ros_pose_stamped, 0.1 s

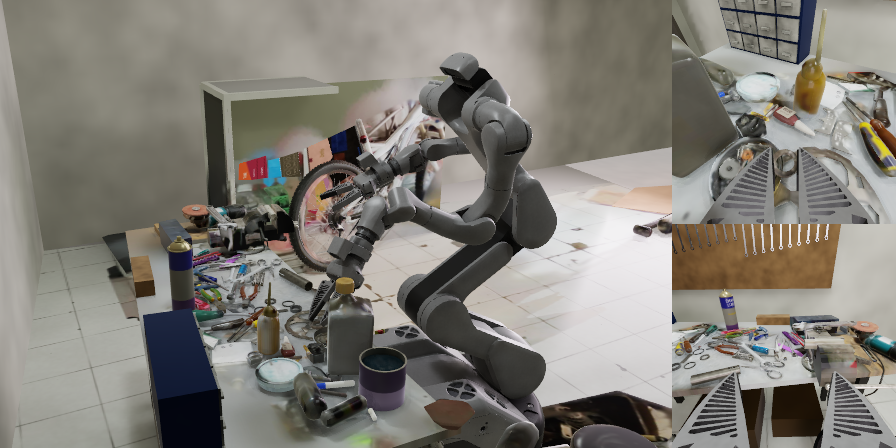R 335 -265 180, 92 -2 -38, -2 -100 0, 119. L 559 280 58, 66 37 -65, 50 -87 0, 30. Camera 1030 1679 855, -33 -88 -34, -94 35 0
right_pose: {position: {x: 0.3348, y: -0.2652, z: 0.1795}, orientation: {x: 0.832, y: -0.009, z: 0.555, w: 0.004}}
right_gripper: {position: 0.1185}
left_pose: {position: {x: 0.5589, y: 0.2797, z: 0.0580}, orientation: {x: -0.879, y: -0.235, z: -0.402, w: 0.105}}
left_gripper: {position: 0.0302}

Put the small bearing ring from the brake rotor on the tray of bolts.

left_pose: {position: {x: 0.5485, y: 0.2965, z: 0.0546}, orientation: {x: -0.877, y: -0.234, z: -0.406, w: 0.109}}
left_gripper: {position: 0.0195}
